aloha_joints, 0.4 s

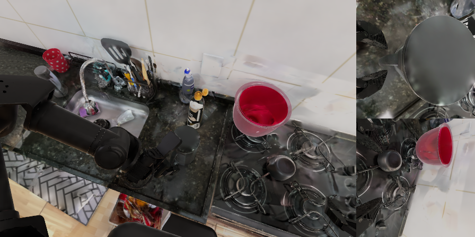R joints 7 -10 -46 -130 27 49 86, 378 -456 193, 77 27 -58, 36 -93 4, 95. L joints 79 131 47 -134 116 10 51, 337 94 71, 38 -21 -90, -50 -86 -1, 50. Camera 163 8 815, 44 14 -89, 31 -95 0
[1.381, 2.289, 0.813, -2.341, 2.030, 0.171, 0.895, 0.53, 0.122, -0.179, -0.808, -2.277, 0.471, 0.857, 1.508, 1.00]

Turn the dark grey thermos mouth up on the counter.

[1.401, 2.306, 0.816, -2.316, 2.015, 0.155, 0.882, 0.53, 0.122, -0.179, -0.808, -2.277, 0.471, 0.857, 1.508, 1.00]
